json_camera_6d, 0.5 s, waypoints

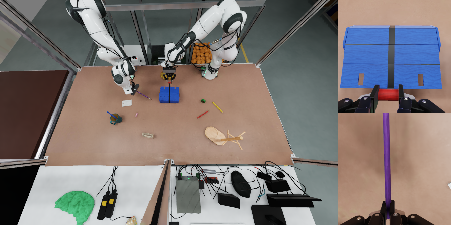R -397 -258 1103, -2 -1 100, -50 87 0, 8. L 4 -325 1074, 0 76 65, -100 -3 3, 32. Camera 1039, -2 -33 -94
{"right": {"position": [-0.397, -0.258, 1.103], "rotation": [0.867, 0.497, 0.028, -0.498, 0.867, -0.001], "gripper": 0.008}, "left": {"position": [0.004, -0.325, 1.074], "rotation": [-0.042, 0.650, -0.758, -0.999, -0.025, 0.033], "gripper": 0.032}}

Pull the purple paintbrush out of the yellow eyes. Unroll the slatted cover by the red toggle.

{"right": {"position": [-0.356, -0.237, 1.100], "rotation": [0.513, 0.848, -0.133, -0.850, 0.481, -0.215], "gripper": 0.000}, "left": {"position": [-0.013, -0.266, 0.925], "rotation": [-0.061, 0.651, -0.756, -0.998, -0.038, 0.047], "gripper": 0.000}}
